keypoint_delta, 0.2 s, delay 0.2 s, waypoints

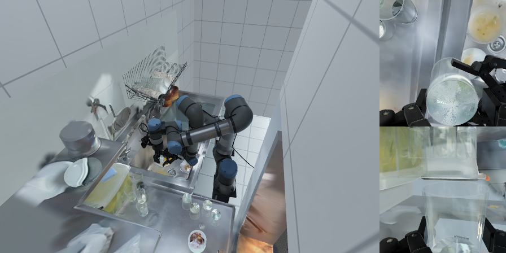R -205 1048 831, -53 0 -85, 85 1 -53, 61. L -202 1010 839, -1 100 1, 14 -1 99, 66. Camera 1604, 0 66 76, 100 0 0

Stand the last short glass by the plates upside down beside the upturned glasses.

R499500501529501482471500518 L499499498492500449507499550
